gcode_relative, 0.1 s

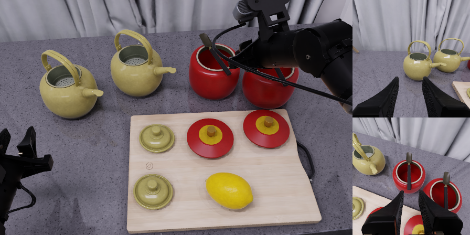R 486 -150 201, 69 23 -69, 32 -95 1, 26. L 358 283 160, 98 -2 -21, -2 -100 1, 39. Camera 15 32 641, 59 -5 -80, -9 -100 0

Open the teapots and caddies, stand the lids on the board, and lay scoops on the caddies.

M2
